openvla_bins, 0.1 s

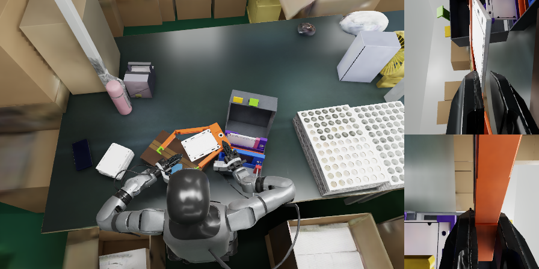R 93 39 1057, -42 -80 44, -3 -47 -88, 14. L -92 93 1026, 79 -51 34, -5 51 86, 10. Camera 1120, -2 -47 -88

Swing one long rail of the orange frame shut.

128 128 128 128 128 128 0 133 130 115 125 131 140 27
